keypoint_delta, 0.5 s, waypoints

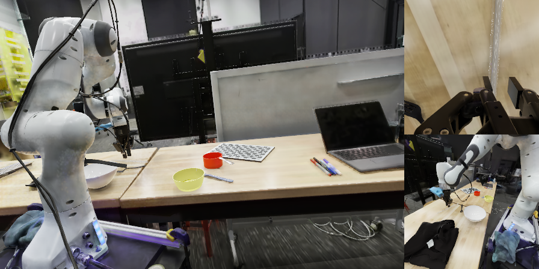R -441 361 1153, 0 100 -1, 38 1 92, 28. Camera 395, -3 25 97, 99 12 0

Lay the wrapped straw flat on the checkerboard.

R499528498499500498502499506
